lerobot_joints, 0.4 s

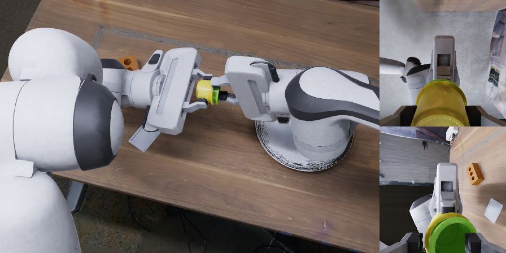R joints -52 63 84 -132 25 166 31, 492 101 276, -1 94 -33, 2 -33 -94, 42. L joints 12 30 1 -125 -87 65 19, 490 133 260, 0 -93 35, 100 0 0, 45. Camera 76 66 1042, 38 9 -92, 24 -97 0
{"right_j1.pos": -52.5, "right_j2.pos": 63.3, "right_j3.pos": 84.4, "right_j4.pos": -132.4, "right_j5.pos": 24.5, "right_j6.pos": 165.5, "right_j7.pos": 31.4, "right_grip.pos": 53, "left_j1.pos": 11.9, "left_j2.pos": 30.4, "left_j3.pos": 1.0, "left_j4.pos": -125.1, "left_j5.pos": -87.1, "left_j6.pos": 65.1, "left_j7.pos": 19.1, "left_grip.pos": 58}

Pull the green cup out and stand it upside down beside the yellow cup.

{"right_j1.pos": -52.6, "right_j2.pos": 62.9, "right_j3.pos": 83.3, "right_j4.pos": -133.2, "right_j5.pos": 24.6, "right_j6.pos": 166.3, "right_j7.pos": 31.5, "right_grip.pos": 84, "left_j1.pos": 11.6, "left_j2.pos": 30.9, "left_j3.pos": 1.1, "left_j4.pos": -125.1, "left_j5.pos": -87.3, "left_j6.pos": 66.0, "left_j7.pos": 19.4, "left_grip.pos": 53}
